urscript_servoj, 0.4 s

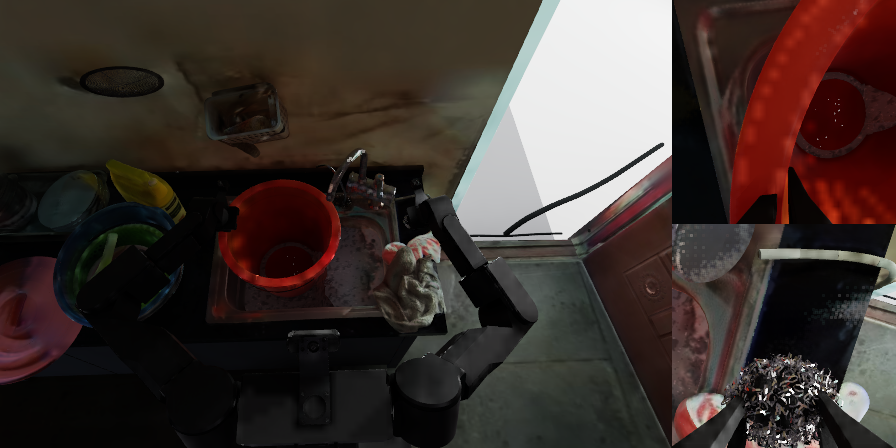R joints -53 46 48 -87 -63 -12 80, 538 -294 69, 34 13 -93, 30 -95 -3, 42. L joints 73 -48 -75 92 86 34 -72, 523 257 92, 26 -16 -95, -14 -98 13, 5. Camera -83 -30 1144, 50 -2 -87, -3 -100 0
servoj([-0.9264, 0.7942, 0.8299, -1.5118, -1.0984, -0.2117, 1.4015]) # right
rq_move(148) # right
servoj([1.2692, -0.8338, -1.3095, 1.6126, 1.4983, 0.6018, -1.2498]) # left
rq_move(243) # left

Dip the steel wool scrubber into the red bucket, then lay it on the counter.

servoj([-1.0573, 0.8498, 0.9457, -1.8489, -1.1846, -0.3391, 1.5628]) # right
rq_move(255) # right
rq_move(255) # left
